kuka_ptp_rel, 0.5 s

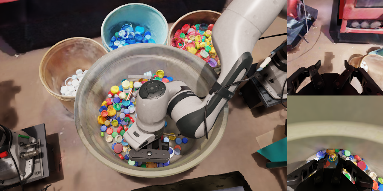R joints 81 45 26 -90 2 142 -63, -225 92 319, -35 13 -93, 34 94 0, 43. L joints 9 -64 3 -164 -1 128 10, 348 691 596, 48 3 -88, 2 -100 -3, 89. Camera -312 135 1101, 40 -12 -91, -29 -96 0

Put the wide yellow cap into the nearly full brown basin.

R: PTP_REL {A1 0.34, A2 2.64, A3 -0.22, A4 0.38, A5 -0.88, A6 2.10, A7 -0.08}
R: GRIP(43.1)
L: GRIP(89.2)
